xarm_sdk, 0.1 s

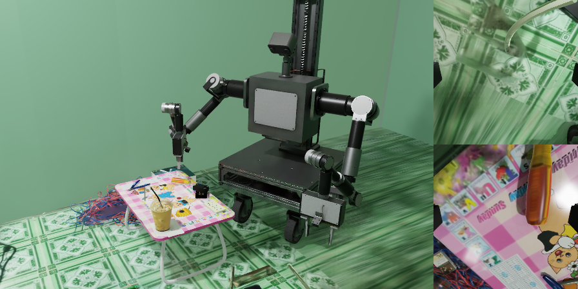R 380 -413 100, 0 -1 -100, 84 54 -1, 82. L 545 418 71, 4 0 -100, 0 -100 0, 82. Base. Camera 1753 859 882, -75 -57 -34, -60 80 0
right.set_servo_cartesian([380.1, -413.2, 100.1, -179.7, 0.3, 122.4])
right.set_gripper_position(850)
left.set_servo_cartesian([545.0, 418.0, 70.9, -179.7, -2.4, 0.2])
left.set_gripper_position(849)
base.move(0.0, 0.0, 0.0)

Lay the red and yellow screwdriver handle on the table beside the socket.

finish()
